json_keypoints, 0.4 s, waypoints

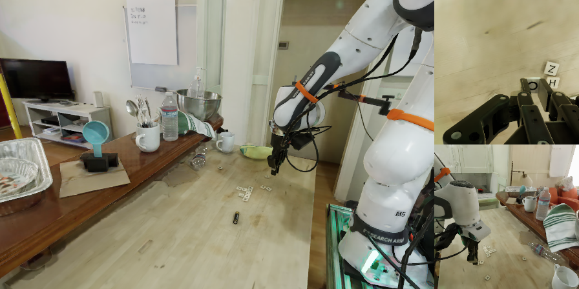R 310 -223 70, 3 -1 -100, 31 95 0, 17. Camera 224 637 525, 34 -86 -39, -92 -39 4
{"arm": {"points": [306.1, -222.4, 189.5, 303.8, -241.0, 69.5, 315.4, -205.7, 69.6]}}

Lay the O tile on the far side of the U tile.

{"arm": {"points": [429.6, -154.2, 168.8, 429.1, -163.6, 48.7, 430.5, -143.2, 48.8]}}
